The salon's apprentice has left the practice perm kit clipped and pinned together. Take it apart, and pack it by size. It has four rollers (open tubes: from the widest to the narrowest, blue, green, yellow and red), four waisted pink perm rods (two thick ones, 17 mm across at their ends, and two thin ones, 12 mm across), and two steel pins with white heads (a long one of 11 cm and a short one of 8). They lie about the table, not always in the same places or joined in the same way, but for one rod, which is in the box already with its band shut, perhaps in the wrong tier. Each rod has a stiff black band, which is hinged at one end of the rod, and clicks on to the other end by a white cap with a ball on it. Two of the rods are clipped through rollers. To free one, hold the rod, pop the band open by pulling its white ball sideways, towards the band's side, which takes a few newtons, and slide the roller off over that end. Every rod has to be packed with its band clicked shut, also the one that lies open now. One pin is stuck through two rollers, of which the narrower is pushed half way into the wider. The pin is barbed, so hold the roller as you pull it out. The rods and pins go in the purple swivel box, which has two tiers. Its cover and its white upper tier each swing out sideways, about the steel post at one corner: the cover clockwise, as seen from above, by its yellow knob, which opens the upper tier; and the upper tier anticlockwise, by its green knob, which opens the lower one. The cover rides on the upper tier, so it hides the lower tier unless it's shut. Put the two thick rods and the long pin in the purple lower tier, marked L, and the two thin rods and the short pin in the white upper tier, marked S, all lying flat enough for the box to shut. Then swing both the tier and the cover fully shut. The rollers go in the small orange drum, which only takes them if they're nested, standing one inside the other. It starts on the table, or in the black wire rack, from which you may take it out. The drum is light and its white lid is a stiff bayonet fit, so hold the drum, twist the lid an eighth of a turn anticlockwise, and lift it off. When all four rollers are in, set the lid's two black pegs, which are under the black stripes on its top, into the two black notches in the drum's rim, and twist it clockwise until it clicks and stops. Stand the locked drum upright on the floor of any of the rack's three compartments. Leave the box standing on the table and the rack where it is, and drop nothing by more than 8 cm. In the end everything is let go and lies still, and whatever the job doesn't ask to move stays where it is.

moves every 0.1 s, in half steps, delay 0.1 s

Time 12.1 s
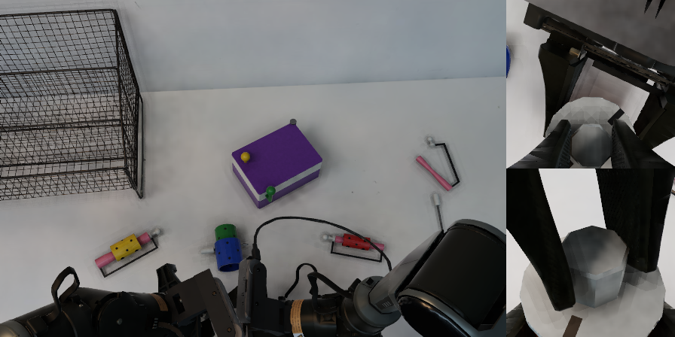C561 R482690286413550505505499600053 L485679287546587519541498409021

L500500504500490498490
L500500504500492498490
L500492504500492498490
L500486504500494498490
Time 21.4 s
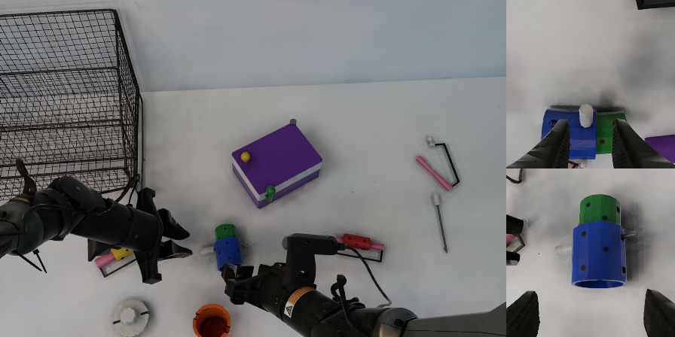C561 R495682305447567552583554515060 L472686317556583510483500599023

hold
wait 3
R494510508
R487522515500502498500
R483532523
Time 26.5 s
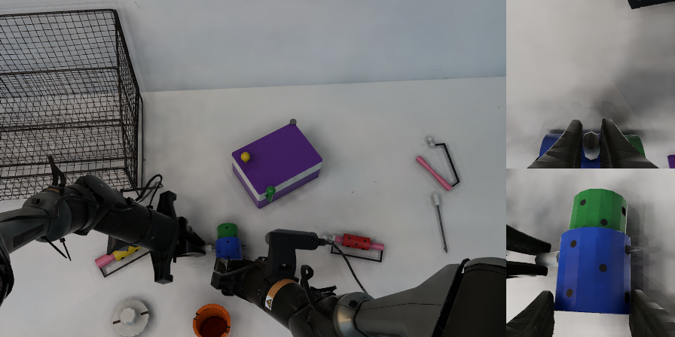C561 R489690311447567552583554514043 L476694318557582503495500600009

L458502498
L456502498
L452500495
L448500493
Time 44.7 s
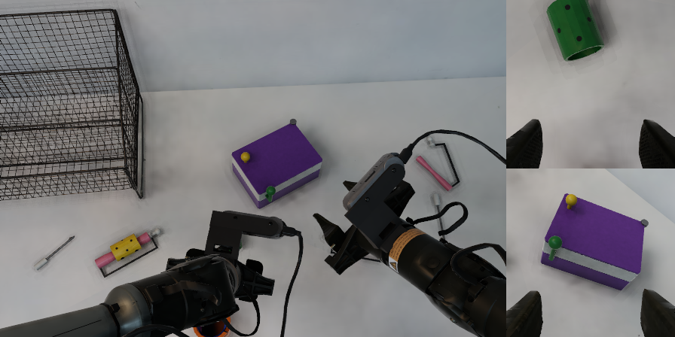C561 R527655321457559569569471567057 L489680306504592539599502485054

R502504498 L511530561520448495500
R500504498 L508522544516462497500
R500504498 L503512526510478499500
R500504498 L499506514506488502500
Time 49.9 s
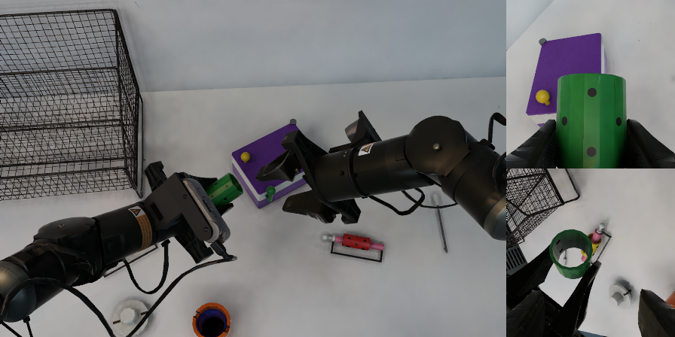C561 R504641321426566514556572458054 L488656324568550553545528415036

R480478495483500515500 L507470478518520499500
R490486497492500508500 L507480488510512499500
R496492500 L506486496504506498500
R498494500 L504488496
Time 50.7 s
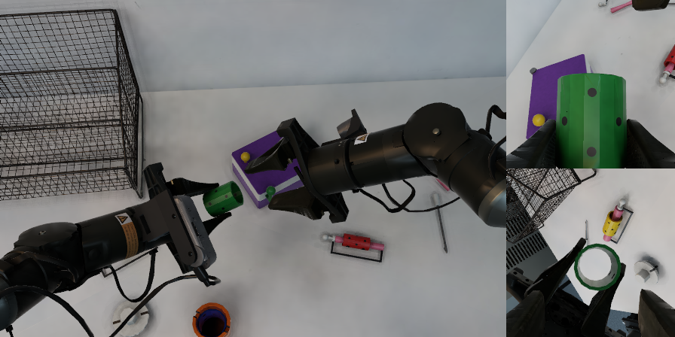C561 R502639321422562510551572453054 L488654321573547550537534413036

L502494502
L502496502
L502496502
hold
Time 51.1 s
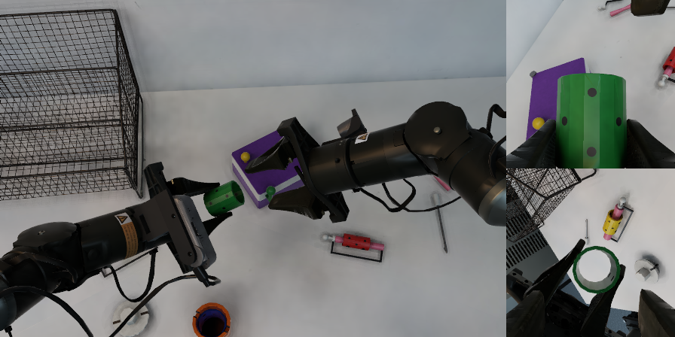C561 R502638321422562509551572452054 L488653321574546549537534413036

hold
hold
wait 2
R486510501
R474522505
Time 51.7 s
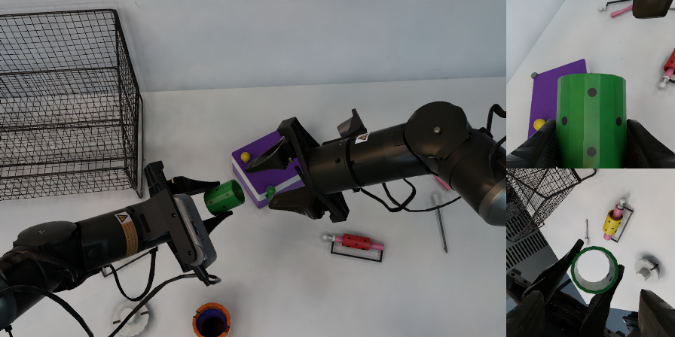C561 R502639321422562509551572452054 L488653322574546550537534414036

R464532508498502500500
R457538510
R458538508
R460536508504504498500
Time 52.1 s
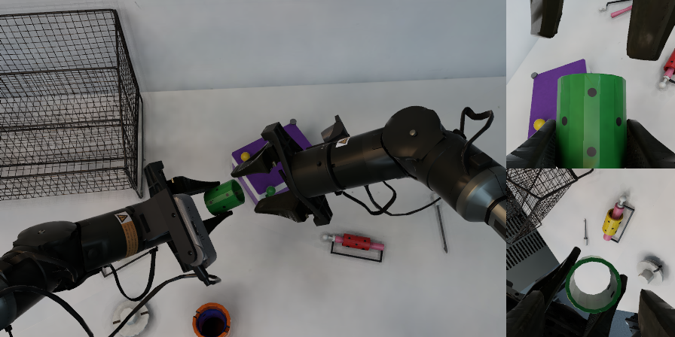C561 R496644322422561508550570450054 L488653322574546550537534414036

R476526505
R488516501
R498510500504500498495
R498508498504498498495
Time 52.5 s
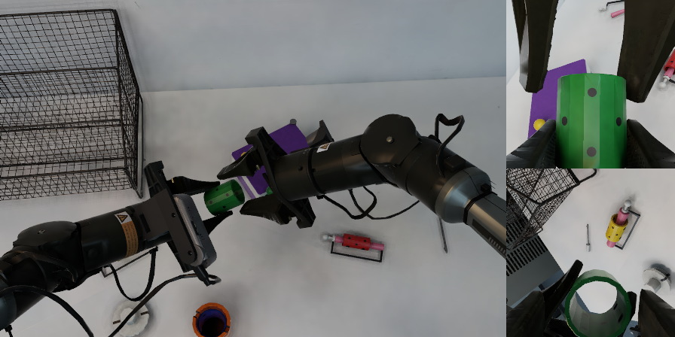C561 R492646322422561510549571450051 L488653322574546550537534414036

R500508498502498498490
R500510498502500498490
R500508498502500498490
R500504500502500498490
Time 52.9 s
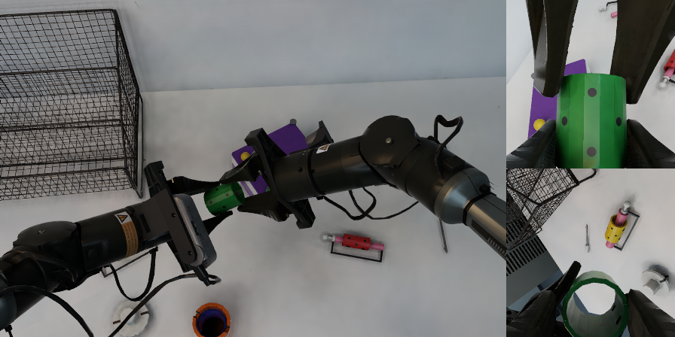C561 R492647322422562510550571451038 L488653322574546550537534414036

R500500500502500500490
R500500500500500500490
R500500500500500500495
R500500500500500500495
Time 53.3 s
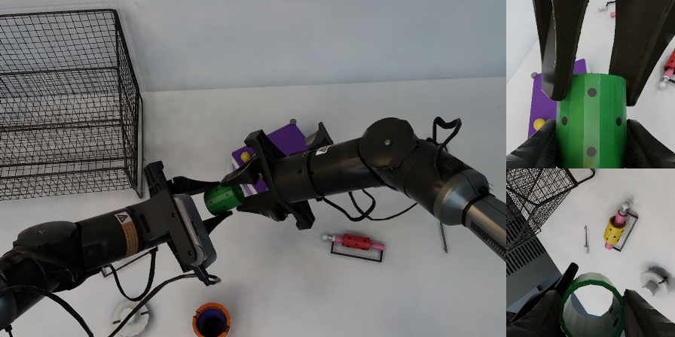C561 R492647322422562510550571451036 L488653322574546550537534414036

R500500500500500500495
R500500500500500500505
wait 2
L500500500500500500515
L500500500500500500515
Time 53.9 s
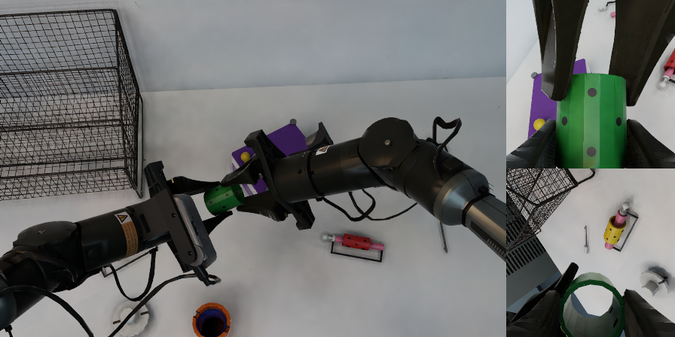C561 R492647322422562510550571451036 L488653322574546550537534414040

L500500500500500500510
hold
hold
hold
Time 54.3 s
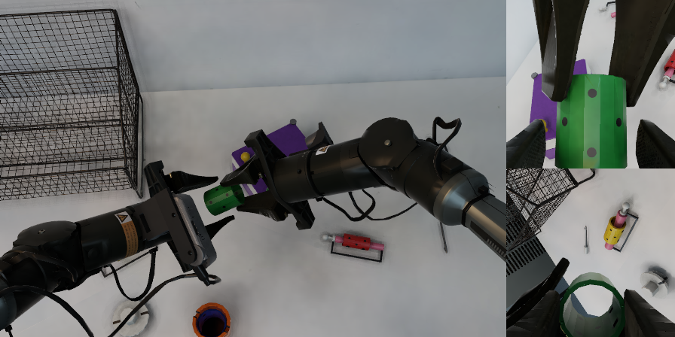C561 R492647322422562510550571451036 L488653322574546550537534414050

hold
L481490487
L463478476
R518490503 L449478473504494502500
R538480508 L445486475504492504500
R540480502502494496500 L440496497510484509500
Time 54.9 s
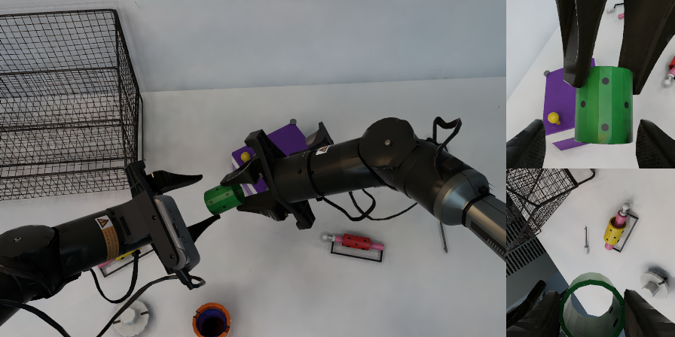C561 R494647323422562510550571450036 L481647319572544554540537416050

R534480494506488494500 L435502519513476511500
R511490479511478491500 L406514537515460521494
R496498472515472489500 L379520552516448529494
R484512459521460481500 L347538548508438540488
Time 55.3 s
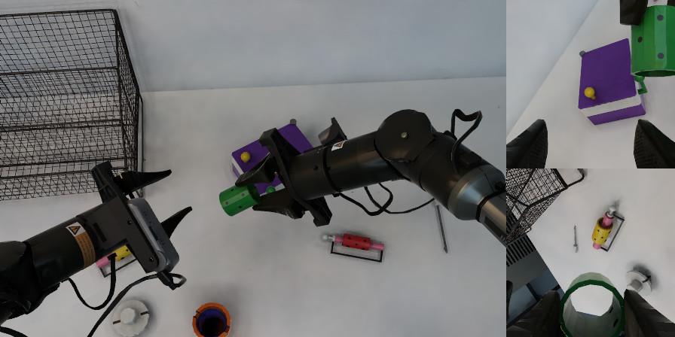C561 R498647321425565506557570456036 L468647324557544569551547428045

R475522447525450477500 L328552539497434548488
R471534434532436472500 L323576513477438553488
R472544426534428468500 L326592493461442554491
R476548427538420466500 L359592474454454544494
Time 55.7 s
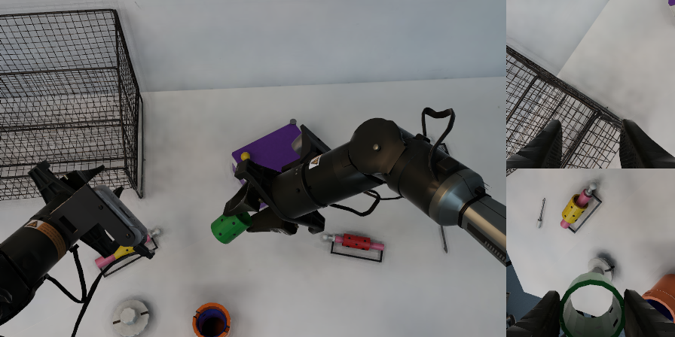C561 R492652311434575495575565488036 L441656329515558580559559445028

R487530451525444475500 L408584463448474529500
R490530455527444475500 L425596450433482522500
R491532451531436476500 L461606438417496510500
R489538445538424472500 L490612429404504497500
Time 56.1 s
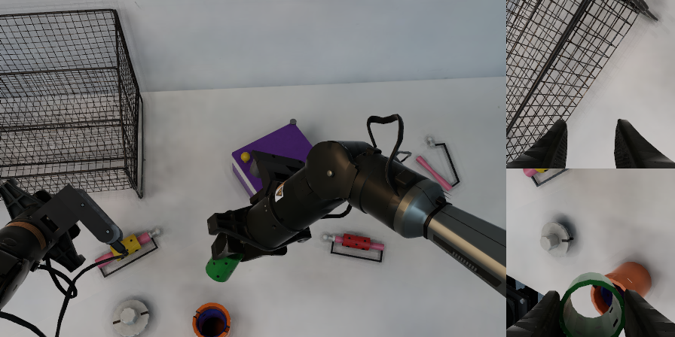C561 R490657303447584487582554520036 L427668324496579561559552438026

R491536445540418470500 L529592439413516483500
R493532452542416470500 L552570455427522470500
R492528458542416472500 L552544473449522471500
R492526464542416472500 L545530484465520474500
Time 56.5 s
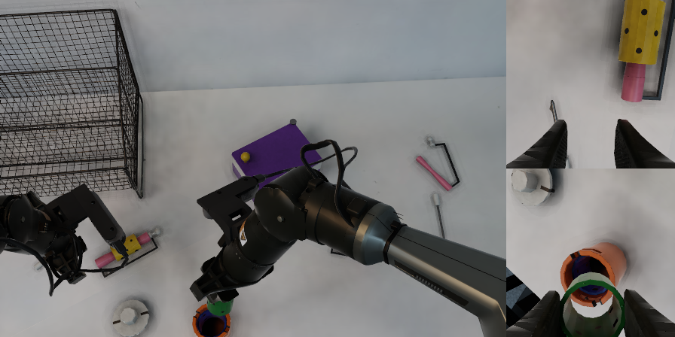C561 R487664292470595488565530570036 L432681315509598518556510418026

R492520470539422474500 L527518489479512485500
R491514475537428476500 L513514491486506493500
R493508486531444482500 L505510490492504498500
R494504492525456487500 L500510492494504500500
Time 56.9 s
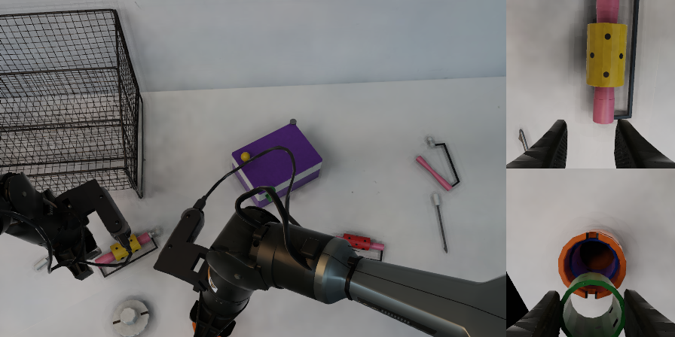C561 R485668286486599498531507595036 L435683315515598511553502415026

R496500500514474493500 L500508492494502500500
R498496504508488496500 L500508492494502500500
R500496506504496498500 L500506492
R500496506 L500504496
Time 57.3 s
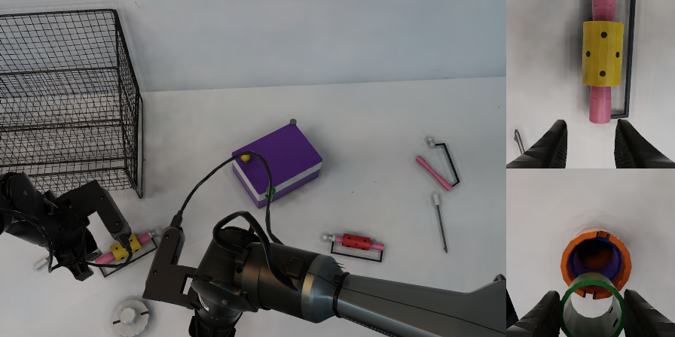C561 R485668285489599501521501598036 L435683315516598509553500415026

R500496504
R500496504
R500496504
hold
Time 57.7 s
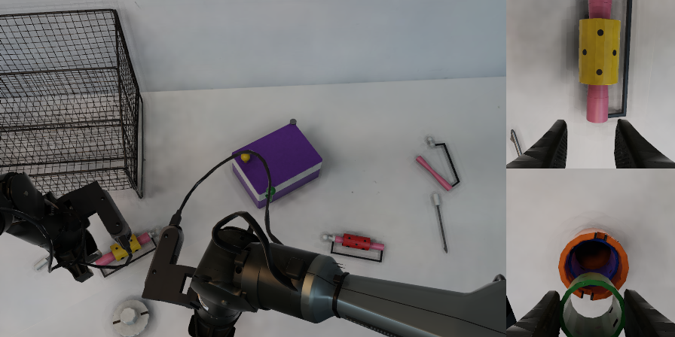C561 R484668285489599503521500598036 L435684314516598509553499415026

hold
hold
hold
R488506501
R478512505
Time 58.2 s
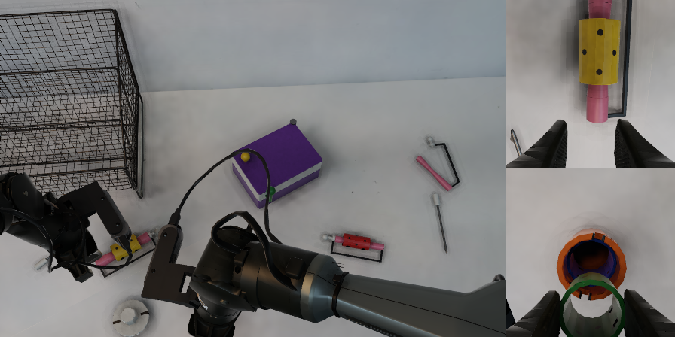C561 R484668285489599503521500598036 L435684314516598509553499415026

R478520505
R484524503
R488526503
R490524503
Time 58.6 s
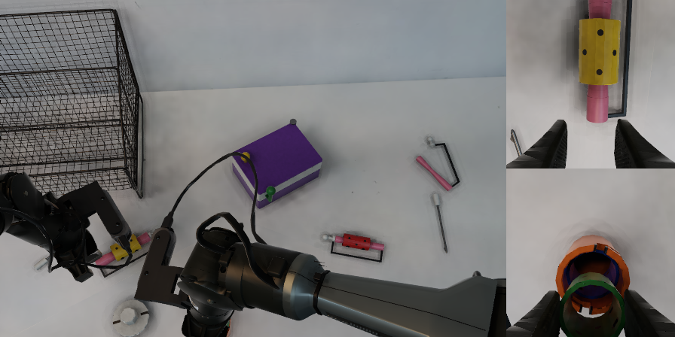C561 R482671286491600502520500598036 L435684314516598509553499415026

R492520502
R496520502
R494520502
R494518502
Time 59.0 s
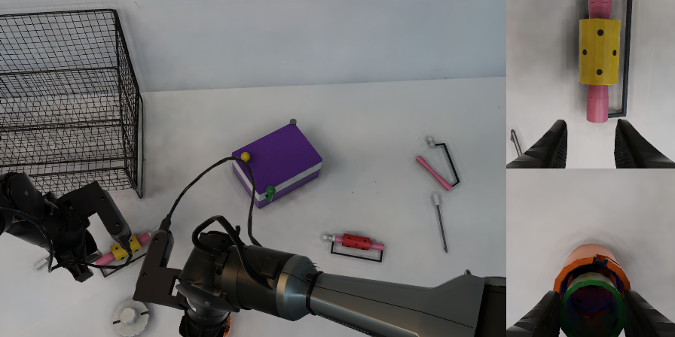C561 R481674286490599502520500598036 L435684314516598509553499415026

R494518500
R496516500
R498516500502500504500
R500514500502502506500
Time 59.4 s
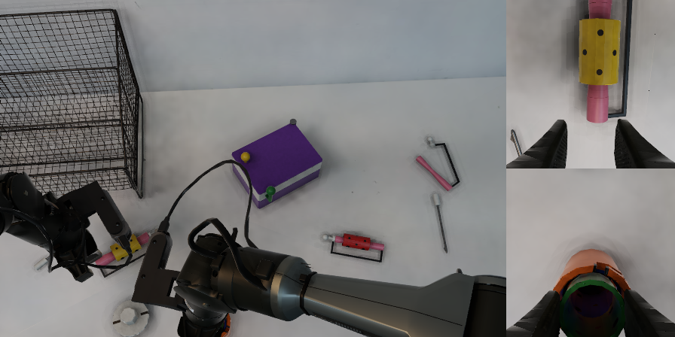C561 R480676286490599502520500598036 L435684314516598509553499415026

R502512500501502512500
R502508500503502518500
R504508498505500524500
R506508498504500528500
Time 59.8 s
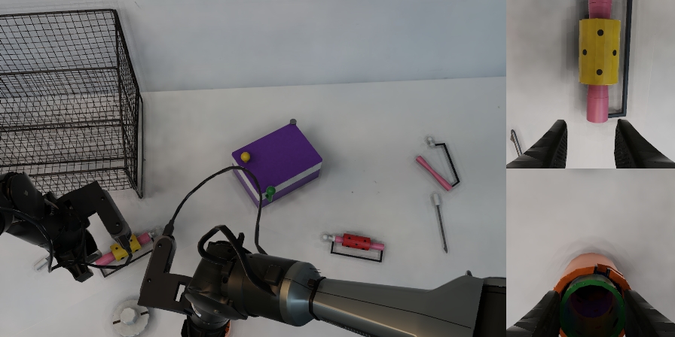C561 R481678286483598505519499598036 L435684314516598509553499415026

R506506498505502526500
R506504498505504526500
R502500500503504518500
R500496502501504512500
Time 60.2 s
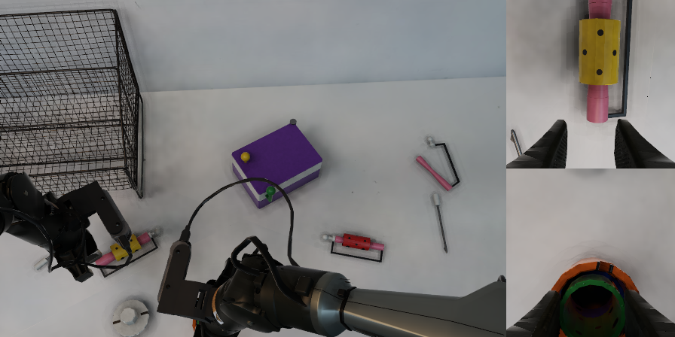C561 R482680285472596507519499598036 L435684314516598509553499415026

R498492504500502508500
R498492504500502506500
R498492504500504506500
R498492504502504506500
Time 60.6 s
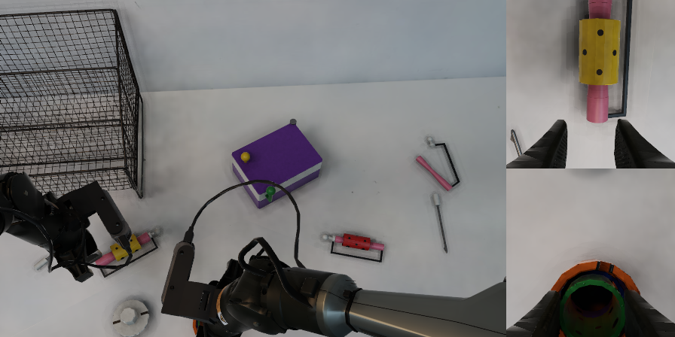C561 R482680285471595506518499598036 L435684314516598509553499415026

R498494504
R500496502
hold
hold
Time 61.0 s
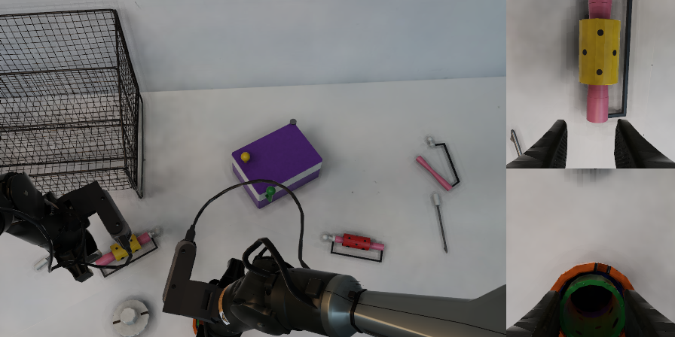C561 R482679285469595507519499598036 L435684314516598509553499415026

hold
hold
R500500500500500500514 L504514500
R500500500500500500511 L506528500
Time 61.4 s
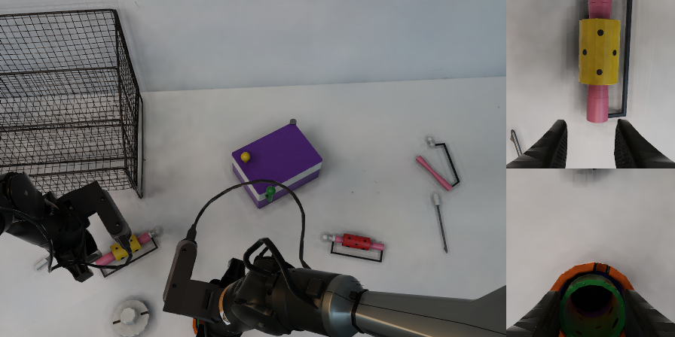C561 R482679285468595508520499598041 L435684314516598508553499415026

R500488500500500500505 L508542500
R500474500 L510548501
R500464500 L512548501
R500460500 L512546501
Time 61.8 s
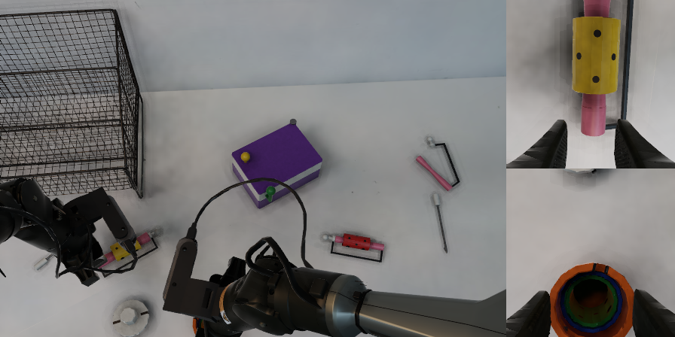C561 R482677285468594508520499598047 L436690314516598507553497415026

R502474500 L508536500
R502486498 L504528500
R502494498 L502522500
L502522500
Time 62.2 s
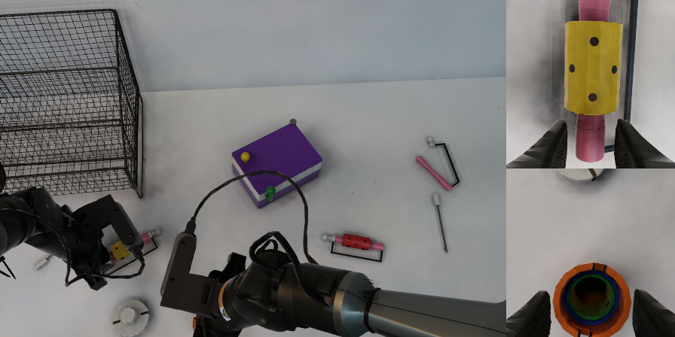C561 R482673285467594508521499598047 L437695314516598507553498415026

R500496500 L502518500
R500496500 L502512498
L502506498
L502504498
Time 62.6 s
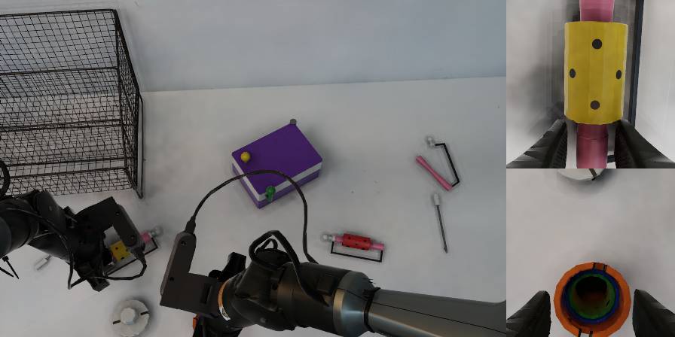C561 R482673285468594507521499598047 L437697314516598508553498415026

L500504498502502500475
L500504498502502500475
L500504498502502500485
L500504498500500500485
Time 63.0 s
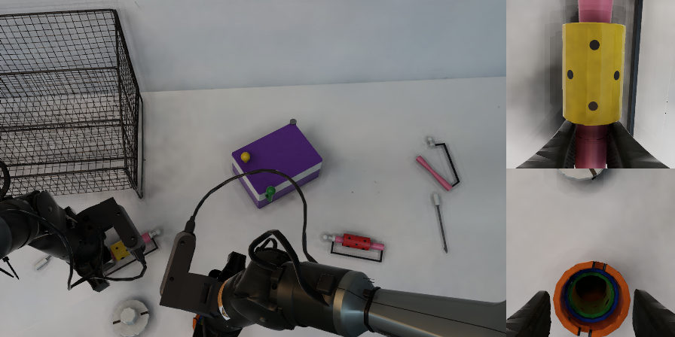C561 R482673285468595507520499598047 L437697314517598508552498415016

L500504498500500500485
L500504498
L500504498
L500504498
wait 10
R508494506492512502484 L500480498
R515486511484526505484 L500456498
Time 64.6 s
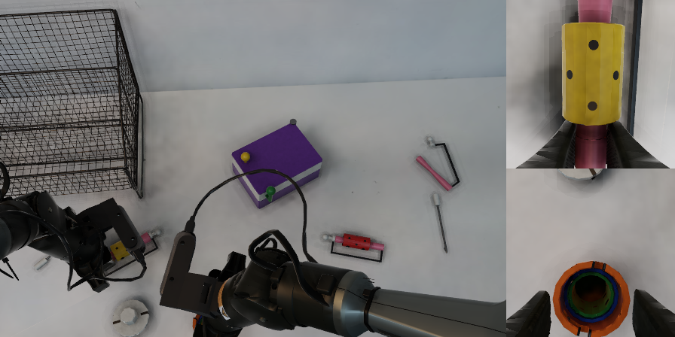C561 R482673286468595507520499598043 L437697314517598508552499415016

R527472519469550512492 L506442492498500498490
R533460524457568520500 L513434489498502494490
R537452524449578525500 L535440474499506484490
R539450522442582527500 L556448463499510474490
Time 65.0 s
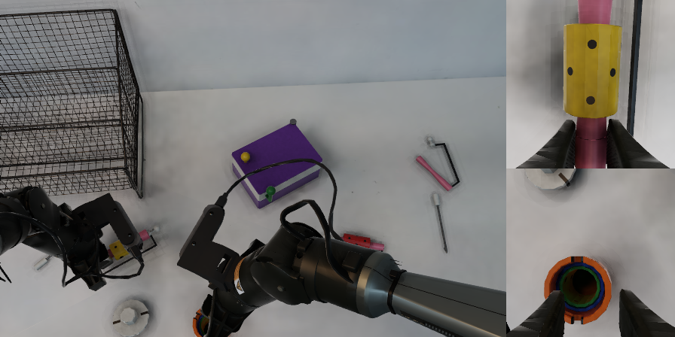C561 R487666291461592502550520584031 L439689313519598508552497415016

R535442520440582531500 L589442445502516458490
R533436520440580533500 L612436430503520446490
R529430522442578537500 L622422428509522438490
R525426521442574541500 L622412434516522435490
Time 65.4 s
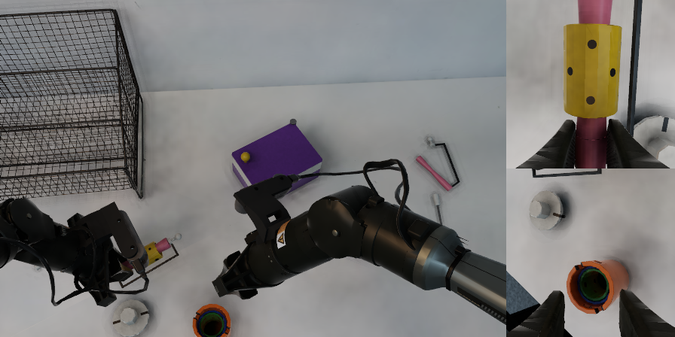C561 R492655297444583497574552543031 L454681303544590508544487411016

R521428521448564541500 L603412449519520441490
R519432519454556538500 L586416461521518449490
R513446513464540530500 L564432473518514461490
R510460509473530523500 L547444478516510469490
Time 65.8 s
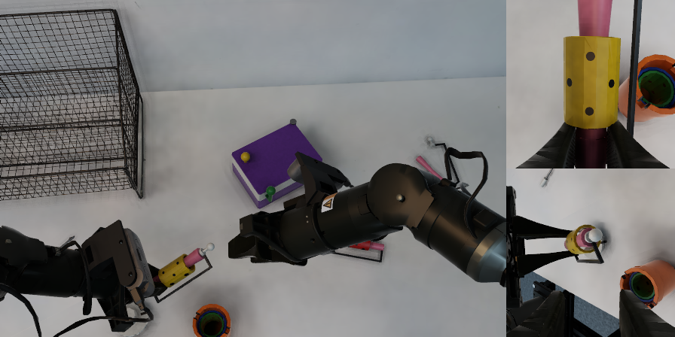C561 R496643302427568501568573503031 L468670297567573512533485407016

R506480500483516513500 L529460486509508480490
R504494496490508507500 L519472489507506488490
R502502494494502504500 L512480493502506492490
R500504494 L510482493502504494490
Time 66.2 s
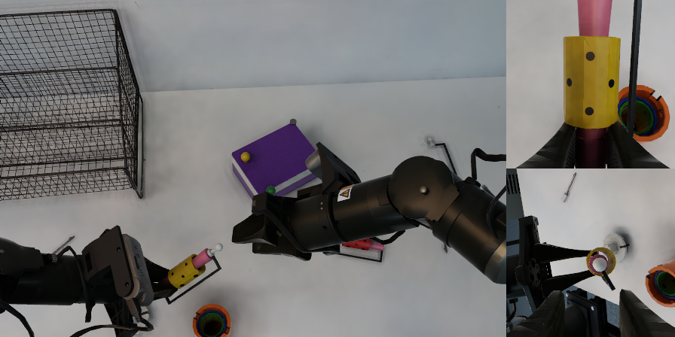C561 R497640303424565503564576494031 L471667296572568514531487406016

R500502494 L508484494502504494490
R500504494 L508484492500506494490
R500504496 L508486494500504496490
R500502496 L504490498
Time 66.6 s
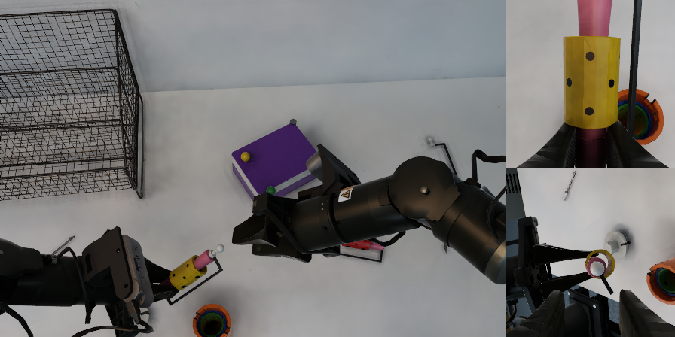C561 R497641302423564502564577493031 L472666295573567513529486405016

L502494502
L502496504
L500496504
hold
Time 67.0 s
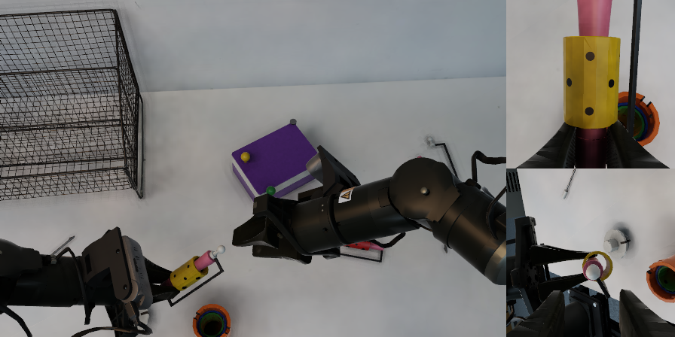C561 R497641302423564502564577493031 L472665295573567513529487405016

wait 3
R486512501
R470524502502502498500
R460534504
R454542508
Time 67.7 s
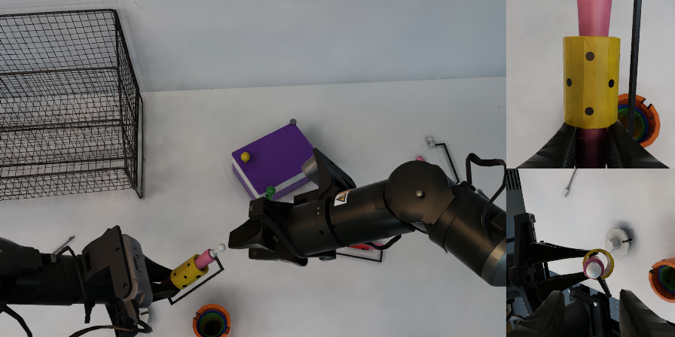C561 R494643301423564501564577494031 L472665295574566513529487405016

R461538510
R468534508502504498500
R480524507
R488516507
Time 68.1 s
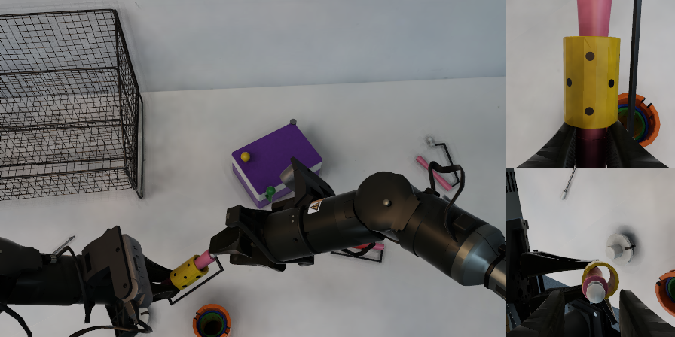C561 R489647301423564503564577494031 L472665295573567513529487405016

R494510508502502498495
R496510506500500498495
R496510506500500498492
R496510506500500498492
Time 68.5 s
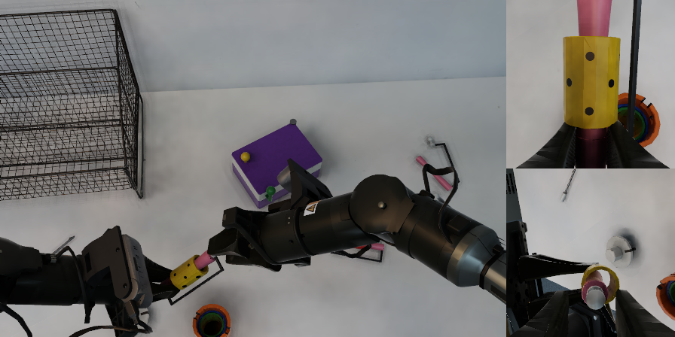C561 R488648302424565503564576494024 L472665295573567513529487405016

R496504504500502500492
R496500504502502500492
R498500502502500500492
R500500502500500500494
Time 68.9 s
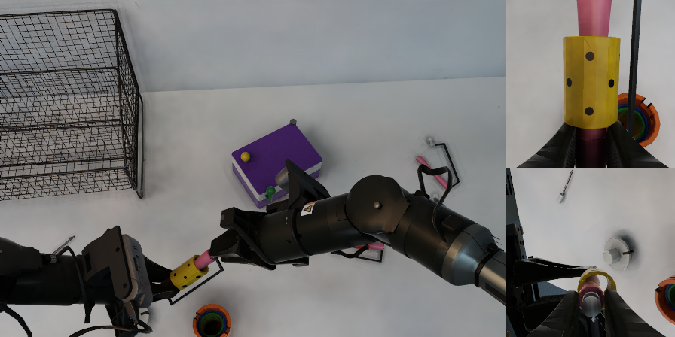C561 R488649302424565503565576494014 L472665295573567513529487405016

R500500500500500500495
R500500500500500500495
R500500500500500500495
R500500500500500500495
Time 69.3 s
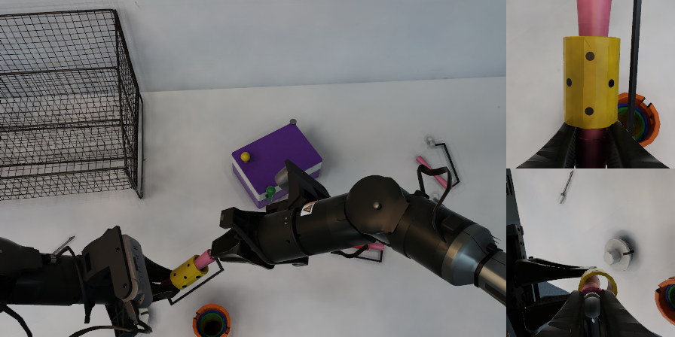C561 R488648302424565503565576494010 L472665295573567513529487405016

R500500500500500500506
R504500494
R509502488
R515504477
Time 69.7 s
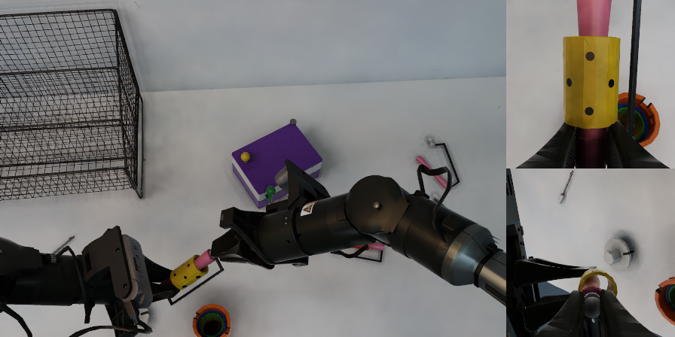C561 R488649302424565503564576494010 L472665295573567513529487405016

R522506465
R529508453
R531514444 L498500504
R529518441 L498502504
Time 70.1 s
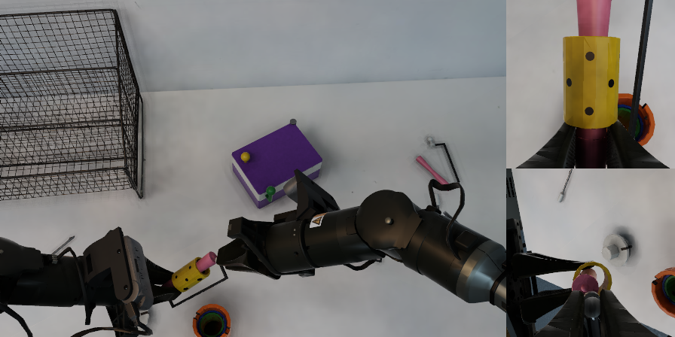C561 R491649298423564506563577493010 L472665294574566512528486405016

R523520441 L498502504
R516518455498494498500 L498502504
R510514466496494496500 L498502504
R507512474496494496534 L498500504
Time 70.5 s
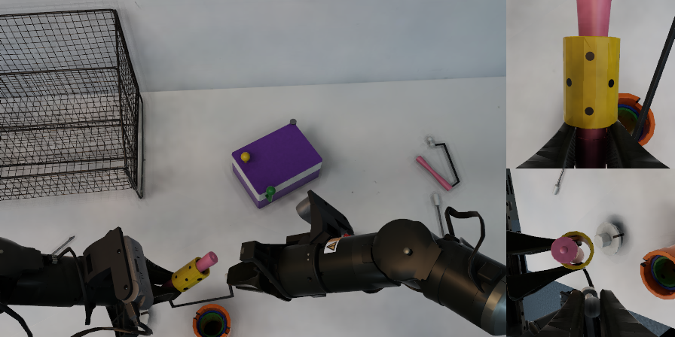C561 R493650293423564507563577493010 L472665294574567512528486405016

R505510478496494498534
R505506482496496498521
R505502486
R503500490
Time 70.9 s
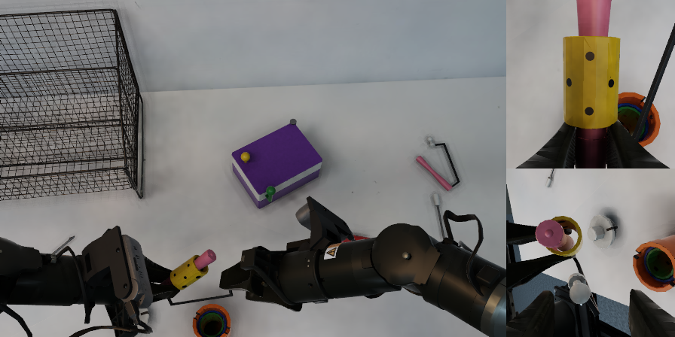C561 R494651291424565505565576493043 L472665295573567513529487405016

R502500494
hold
hold
hold
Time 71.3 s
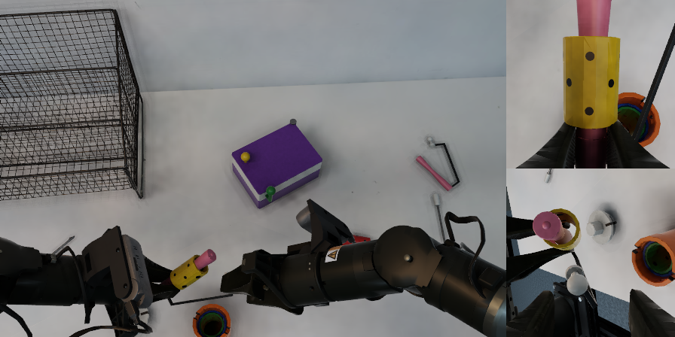C561 R494651290424565504565576493043 L472665295573567513529487405016

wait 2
R485504513
R471506526
R454510544
R443510555
R445512549
R450512543
